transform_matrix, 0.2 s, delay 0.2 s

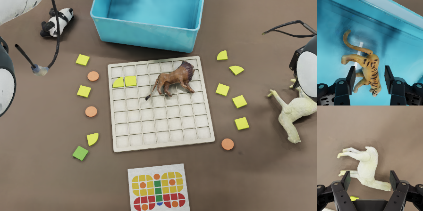R 439 -277 72, -1 -1 -100, -81 -59 1, 74. L 764 98 40, 22 -9 -97, 94 30 18, 48. Camera -2 1 860, 46 3 -89, 7 -100 0
right matrix: 0.585 -0.811 -0.008 0.439 -0.811 -0.585 -0.006 -0.277 0.000 0.010 -1.000 0.072; gripper: 0.074
left matrix: -0.273 0.938 0.215 0.764 0.950 0.298 -0.094 0.098 -0.152 0.179 -0.972 0.040; gripper: 0.048

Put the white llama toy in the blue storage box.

right matrix: 0.585 -0.811 0.003 0.445 -0.811 -0.585 -0.001 -0.274 0.003 -0.002 -1.000 0.025
left matrix: -0.146 0.968 0.205 0.755 0.983 0.166 -0.081 0.110 -0.112 0.189 -0.975 0.089
